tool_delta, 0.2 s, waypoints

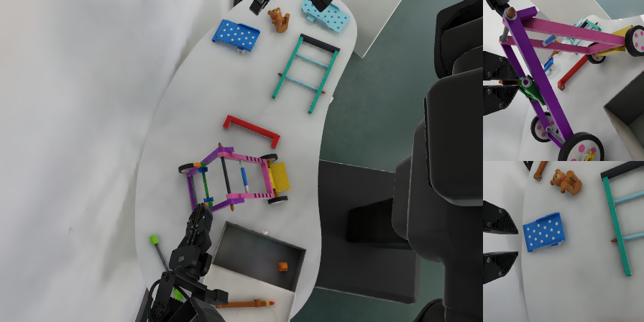R 41 715 589, -28 94 17, -60 -3 -80, 24. L -94 782 70, 13 44 89, -80 58 -16, 8. Camera 963, 0 97 24, 100 0 0

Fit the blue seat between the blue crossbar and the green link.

R508479531499498495501 L500500500500500500492
